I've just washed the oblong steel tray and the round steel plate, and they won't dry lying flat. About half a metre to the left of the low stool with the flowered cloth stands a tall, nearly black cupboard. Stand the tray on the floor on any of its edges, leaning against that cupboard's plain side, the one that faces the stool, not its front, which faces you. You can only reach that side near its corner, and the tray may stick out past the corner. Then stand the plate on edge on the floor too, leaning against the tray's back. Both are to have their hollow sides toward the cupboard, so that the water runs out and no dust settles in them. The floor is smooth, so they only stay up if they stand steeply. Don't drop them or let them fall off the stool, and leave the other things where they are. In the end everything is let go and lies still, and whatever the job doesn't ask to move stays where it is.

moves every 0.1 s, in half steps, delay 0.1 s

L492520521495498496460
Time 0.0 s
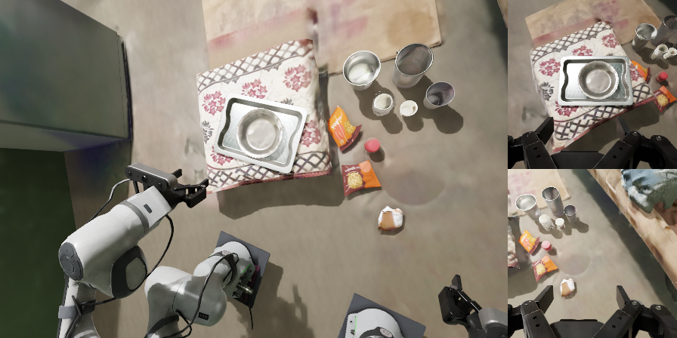C611 R556659191516589543595498470089e494610054 L396661242513590542596500471088e369610096

L487540541491496491460
L482556558486494487460
L480568570481494480460
L482572576476494475460
L487556569478494476465
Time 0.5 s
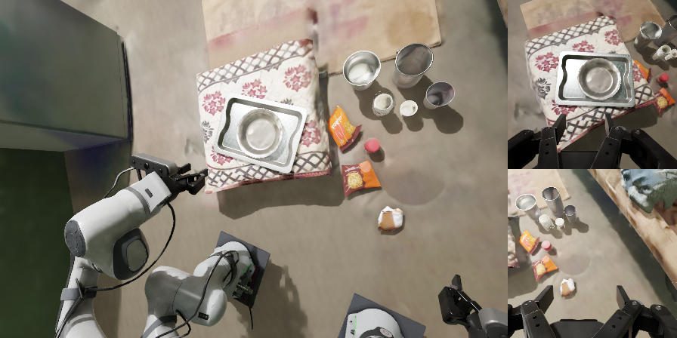C611 R556659191516589543595498470089e494610054 L393670247517592536596491475054e369603104

L490556573477496474474
L492556574478496472483
L492552569482496474492
L489558570480496473500
L488564572480498473500
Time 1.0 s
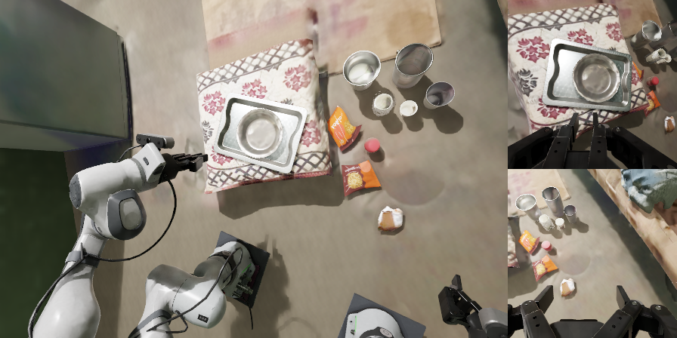C611 R556659191516589543595498470089e494610054 L390682256532592524594472482024e367591125

L488558567483498474500
L485564568482498474500
L485568568482498474500
L486562562483500474500
L488568558482502474500
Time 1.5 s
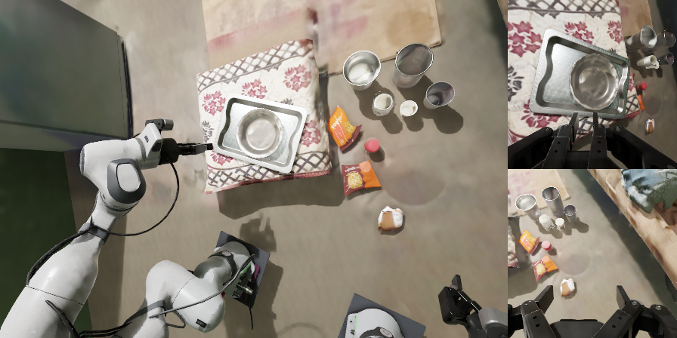C611 R556659191516589543595498470089e494610054 L388694265548587515588453490024e368585148

L490572559482504474500
L490570555483504474500
L494578555485506475500
L500584551485506475500
L504584548487506476500
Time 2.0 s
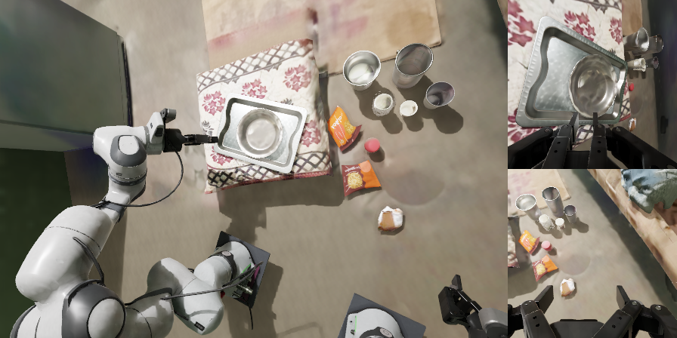C611 R556659191516589543595498470089e494610054 L387707272564576506577436497024e379586175

L498564537490506484500
L502556529494506488500
L509542524497504492500
L515532520500504491500
L515526516502502492500
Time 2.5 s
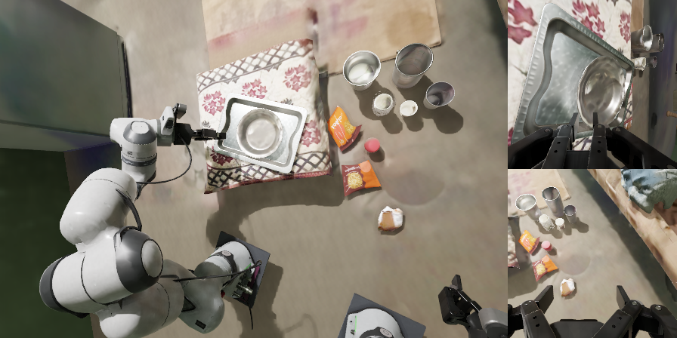C611 R556659191516589543595498470089e494610054 L388720276570572500572430501024e389594196

L514520513502502492500
L512516512502502492500
L510512511502502492500
L510510511503502493500
L510510511503502493500
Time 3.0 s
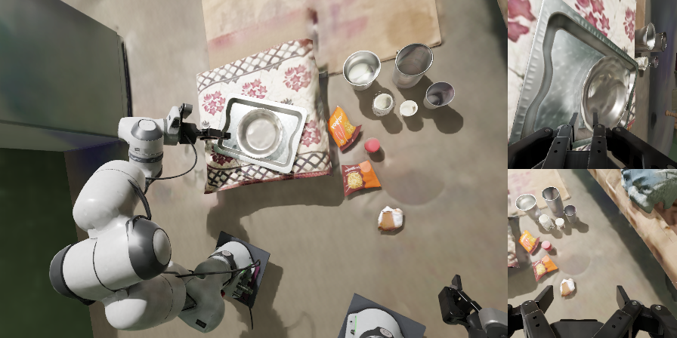C611 R556659191516589543595498470089e494610054 L390725276571571499571429501024e391597201

L511508510503502493500
L510504511503502493500
L508498511503502493500
L506494510503502495500
L505492509503502495500
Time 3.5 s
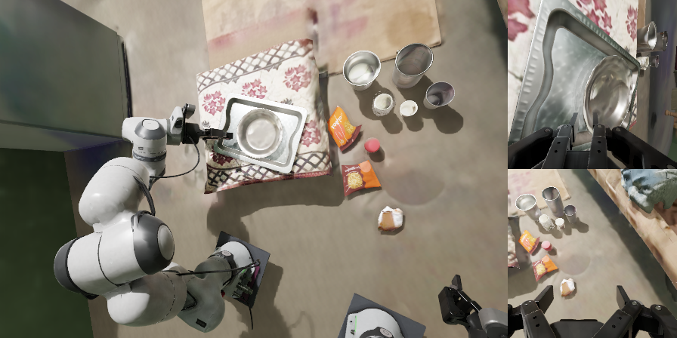C611 R556659191516589543595498470089e494610054 L391727277571570499570429501024e391599203

L505492509503500495500
L505492509503500495500
L503494508
L502496505
hold
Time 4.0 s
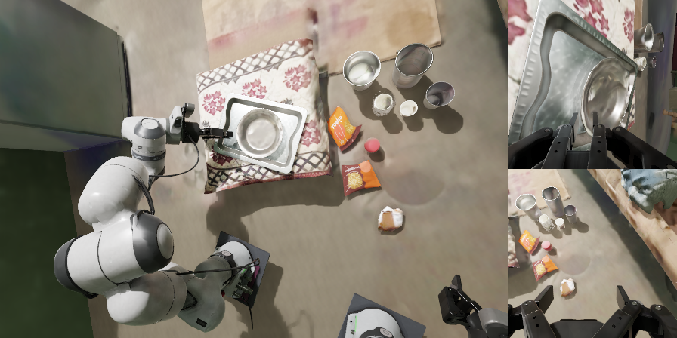C611 R556659191516589543595498470089e494610054 L391727278573569500569427500024e391599203

hold
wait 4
L506514501
L512528503
L519536502
L519540502
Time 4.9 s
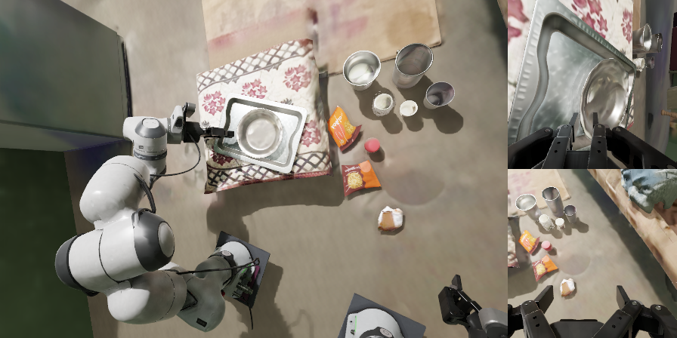C611 R556659191516589543595498470089e494610054 L393728278574568500568426500024e391600204

L512532503
L511522505
L511512505
L513508506
L509506504
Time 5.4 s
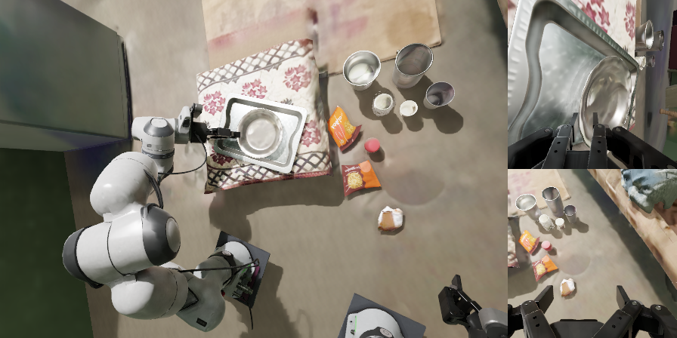C611 R556659191516589543595498470089e494610054 L397732278575566499566425500024e393602207

L512506503
L514506504
L516504503
L513504502
L509502500502498505500
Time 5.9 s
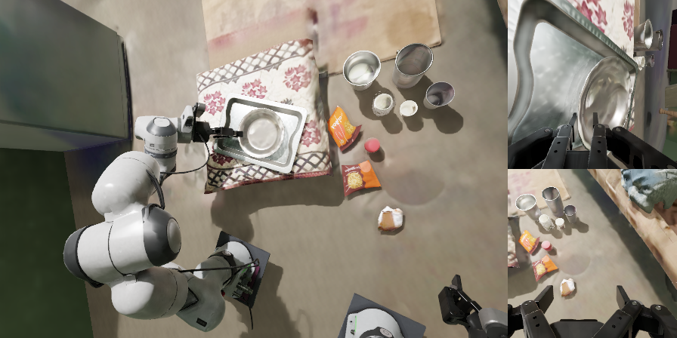C611 R556659191516589543595498470089e494610054 L399732278575566499566425499024e393602207

L504502500502498505500
L503502499501498507500
L501502498501498507476
L501502498501498507476
L502500496500498504478
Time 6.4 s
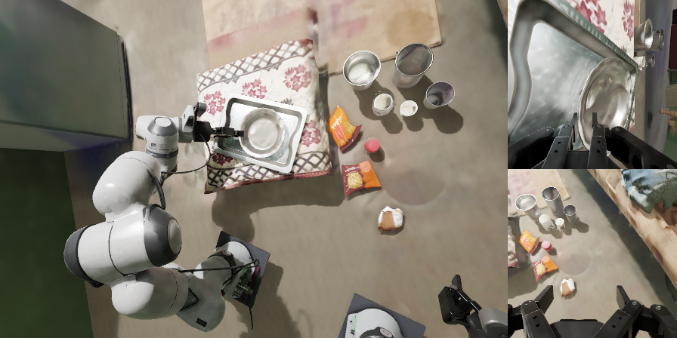C611 R556659191516589543595498470089e494610054 L400733279574567499567426499017e394602207

L503498495499498502487
L501498494499498502490
L498498495499498502490
L498500495497498501490
hold
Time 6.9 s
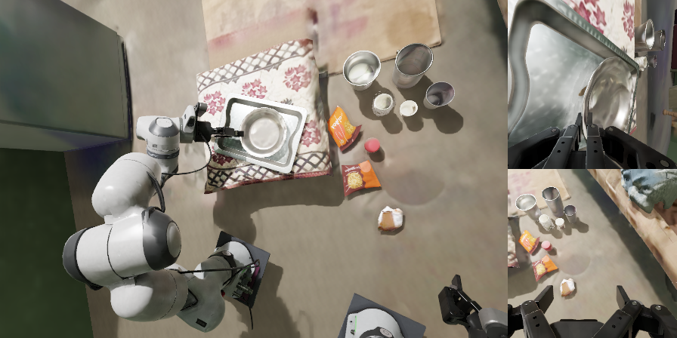C611 R556659191516589543595498470089e494610054 L400732279573568500568427498009e394601206

hold
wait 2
L500490500500500504491
L503478499501498507491
L513450500501498507491
L522426499
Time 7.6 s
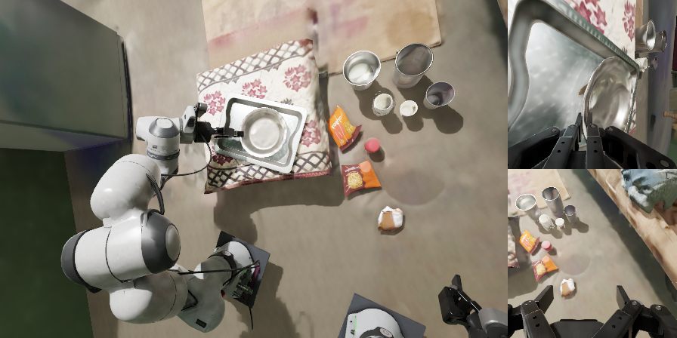C611 R556659191516589543595498470089e494610054 L401731279572569500569428500009e394600204

L532388497
L539362496
L529388496503500499493
L516426494503500499494
L502464490
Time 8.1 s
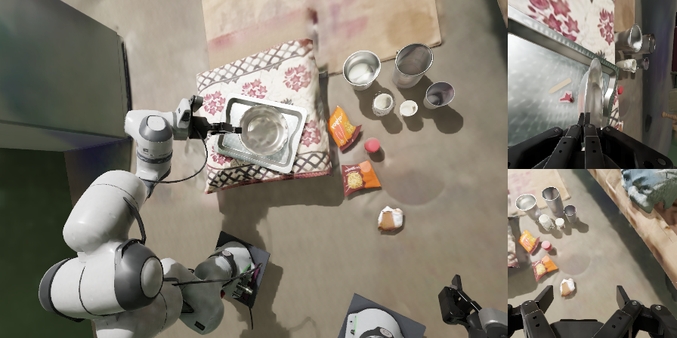C611 R556659191516589543595498470089e494610054 L406714280571570500570429500003e391592192

L498488490
L498496495
L501494498
L499492502
L499492502
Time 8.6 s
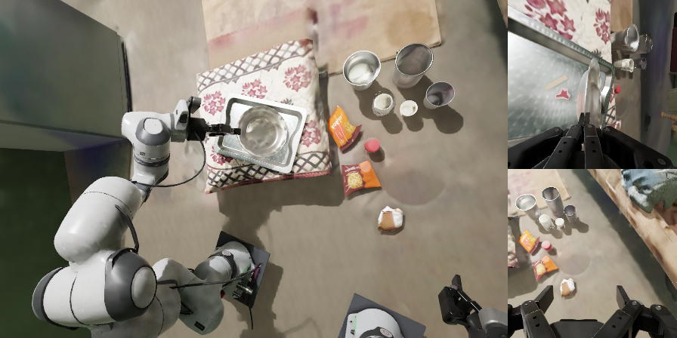C611 R556659191516589543595498470088e494610054 L406712278571570501570429500003e389590188

L498492504
L498494504
L501496503
hold
hold
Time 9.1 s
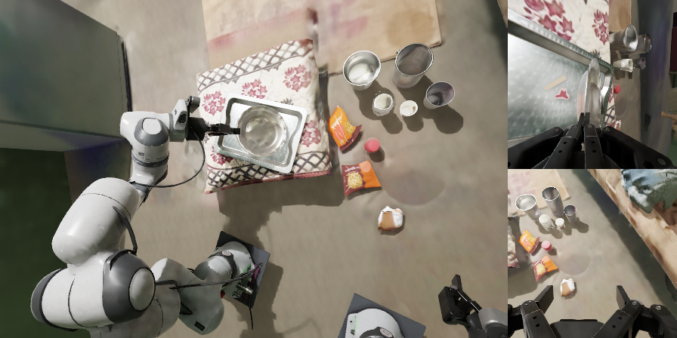C611 R556659191516589543595498470088e494610054 L406711278571570501570429500003e388590187

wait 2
L487470500498498499497
L475440501
L447410499499490497497
L427388496501484494497
L403382490501476489497
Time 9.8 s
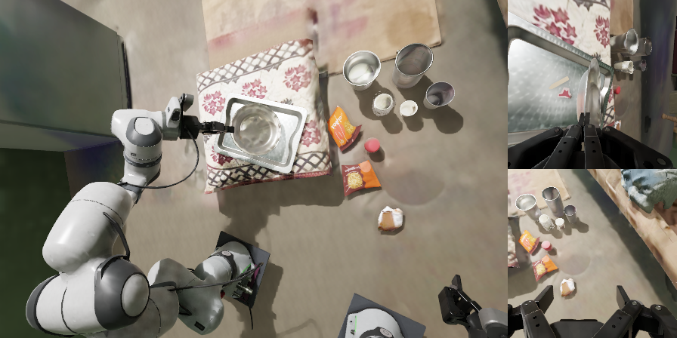C611 R556659191516589543595498470088e494610054 L401705279569572502572431502003e385588184

L390384484502470487497
L394404481502472487497
L407424476502476487497
L421440476499480488497
L450462479498486490497
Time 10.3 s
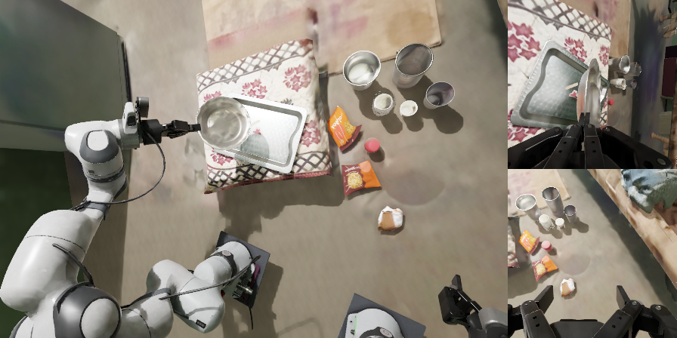C611 R556659191516589543595498470088e494610054 L382688280570570516569429513003e375585171

L448470480498486490497
L441476481500486491497
L426476478500484491497
L439478480499488493497
L434480480499486493497
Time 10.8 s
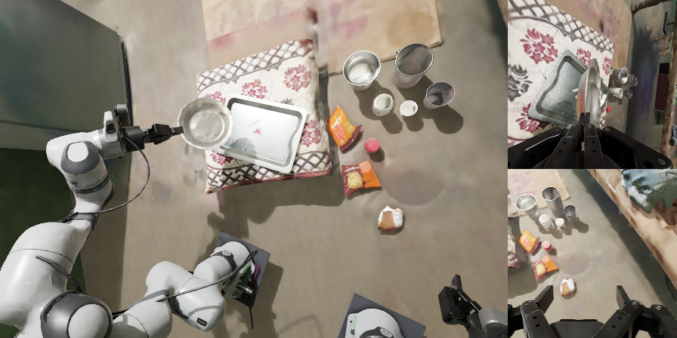C611 R556659191516589543595498470088e494610054 L367683277569568525564426522003e371585165

L429486482501486494497
L418490481501484494497
L434490484501488494497
L433500484501488494497
L429510486503486493497
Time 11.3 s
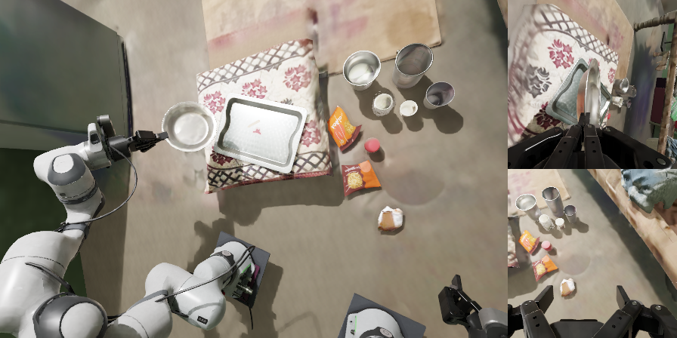C611 R556659191516589543595498470088e494610054 L353682274567566533560425529003e370585163

L420520487503484493497
L435518492505488494497
L435528493504488495497
L432534494506488496497
L424542493506486496497
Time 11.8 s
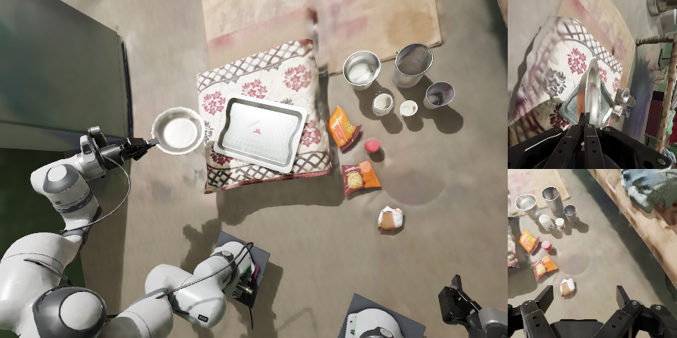C611 R556659191516589543595498470088e494610054 L340686270565565540554424536003e369585166

L436536494506490496497
L435542493505488498497
L435548493507486499497
L426554492508484497497
L442546492508490497497
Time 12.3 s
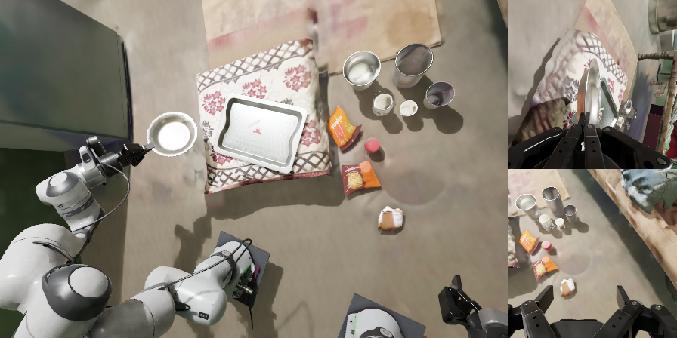C611 R556659191516589543595498470088e494610054 L329694267561563548548423541003e370587175

L441552490508488497497
L437558492507488499497
L431564492507484499497
L443554495507490499497
L445560494507488499497
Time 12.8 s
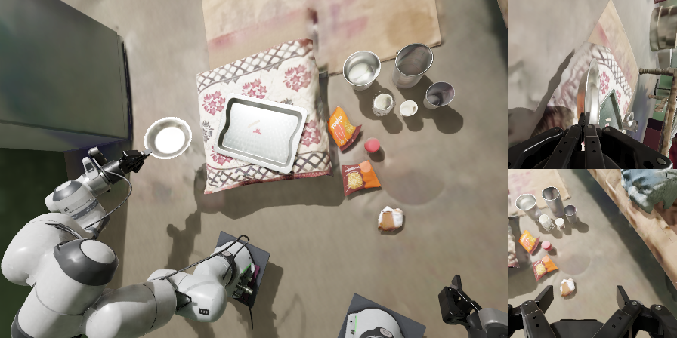C611 R556659191516589543595498470088e494610054 L319702264556562555543422545003e369590185

L443564495510488498497
L437572492510484498497
L447560495510488498497
L446566492509488500497
L445570494510488498497
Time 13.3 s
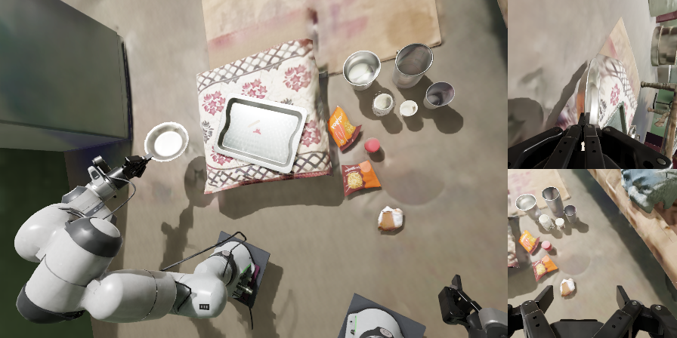C611 R556659191516589543595498470088e494610054 L309714260550561561536421550003e365596195

L441578494512484499497
L450566494510488498497
L451572492509490500497
L450576494509492500497
L445584494511492501497
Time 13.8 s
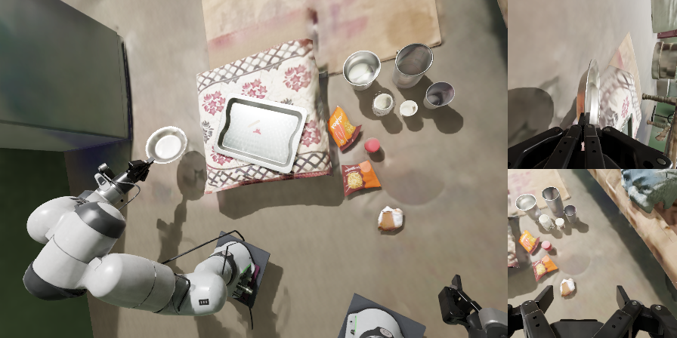C611 R556659191516589543595498470088e494610054 L301726257544560567530420552003e359603202

L455572497511496501497
L461580495509498500497
L464588496509500500497
L463598498509500500497
L470582499511502501497
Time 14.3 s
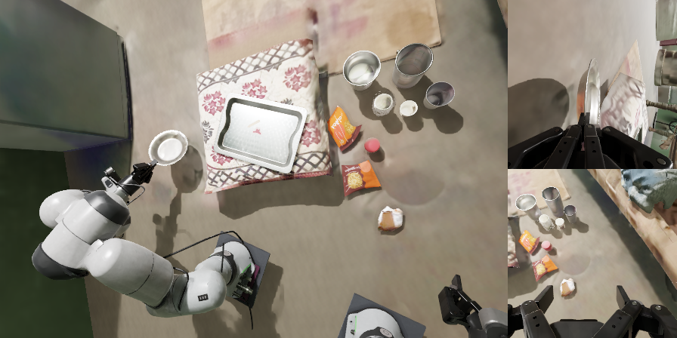C611 R556659191516589543595498470088e494610054 L295738255541560568528420553003e351612208

L478582501511502501497
L485582504511502501497
L485580499511502501497
L484580492511502501497
L481580484511500501497
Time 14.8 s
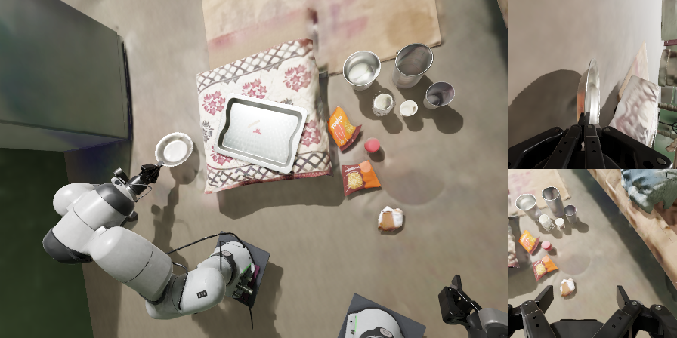C611 R556659191516589543595498470088e494610054 L292752254542560568528420553003e345622212

L478578481511500501497
L480574482511500501497
L481576480509500500497
L482578483506500501497
L484582482
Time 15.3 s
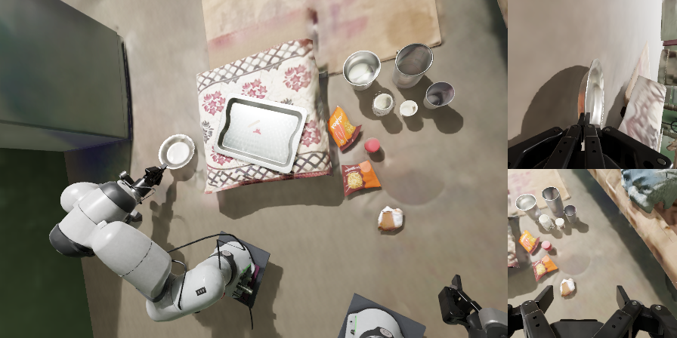C611 R556659191516589543595498470088e494610054 L290760251542558570527419551003e339629213

L489576486
L493570488
L495560491505500504519
L499552493505500504519
L499546493505500504519
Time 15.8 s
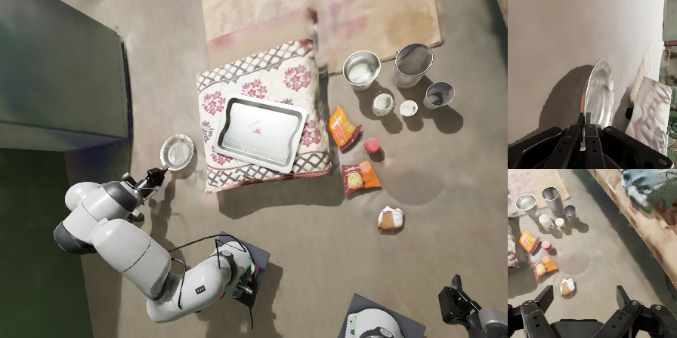C611 R556659191516589543595498470088e494610054 L288764250542558570527419551005e336633213

L497538496505500503510
L495530497505500503500
L494526499507498503500
L495522497505498503500
L497516496
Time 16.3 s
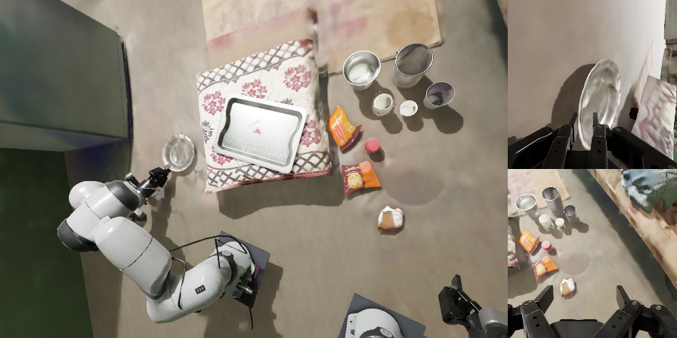C611 R556659191516589543595498470088e494610054 L288769249543558570528418551023e335636213

L496508498
hold
L499496502
L502496501
L499498493
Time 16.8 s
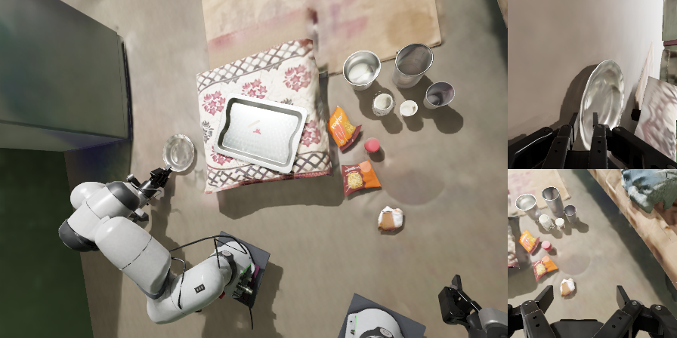C611 R556659191516589543595498470088e494610054 L288771249542557571528418549023e334638213

L496498485
L488494474
L482490463
L478472452
L476456442
L481424447
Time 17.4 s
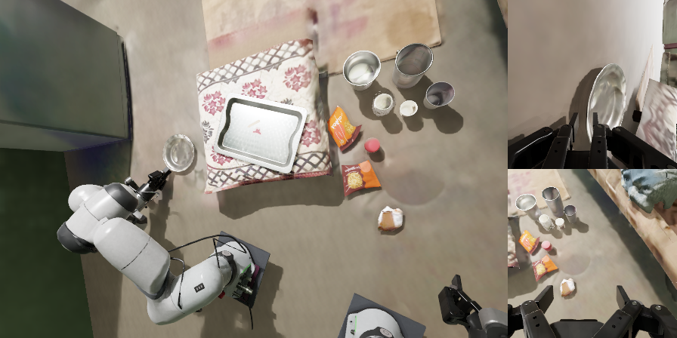C611 R556659191516589543595498470088e494610054 L284770245540558571528418550023e332637211

L487394456502504496500
L499406473502504496500
L512430484503502495500
L524456491502502492500
L528474491500502491500
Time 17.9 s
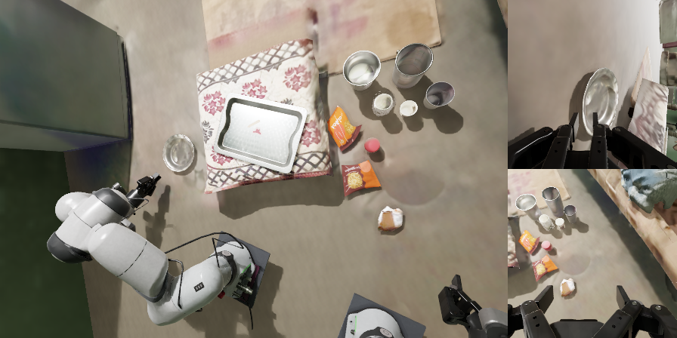C611 R556659191516589543595498470088e494610054 L278759239539559571532419549023e332632207

L528482491498502490500
L526482492498502490500
L520482494499500493500
L511484496
L505488498
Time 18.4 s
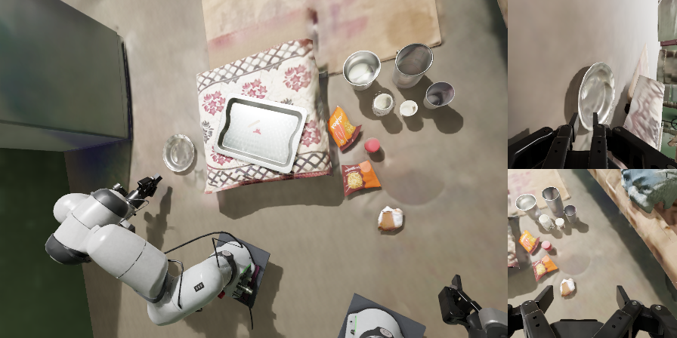C611 R556659191516589543595498470088e494610054 L281758238542557571529418549023e332630207

L503494499
L500498500
hold
L499504502
L499504502
